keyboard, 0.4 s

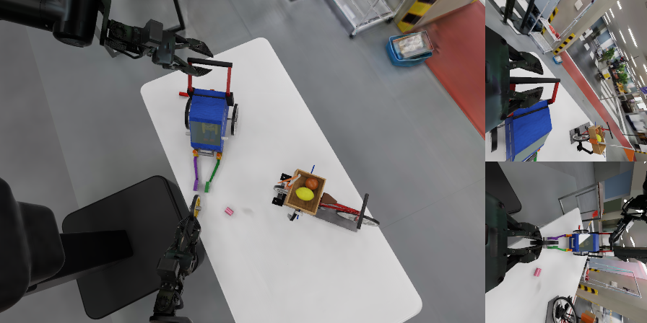R -170 819 8, 13 46 88, 99 0 -15, 12. L -103 645 476, 84 54 9, -13 36 -92, 35. Camera 899, 0 97 24, 100 0 0

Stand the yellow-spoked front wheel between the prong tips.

R> x12 L> d1
